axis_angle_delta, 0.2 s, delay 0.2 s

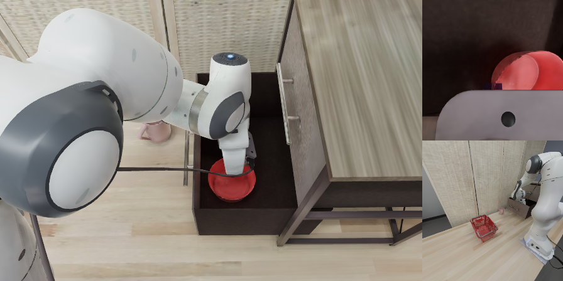R 394 -281 106, -26 -2 -97, -96 -8 26, 3. Camera 1 -250 868, 51 2 -86, 1 -100 -2

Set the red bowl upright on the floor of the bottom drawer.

position: -0.1 0.0 -1.9; rotation: 0.04 -0.63 0.77 2.0; gripper: 0.1
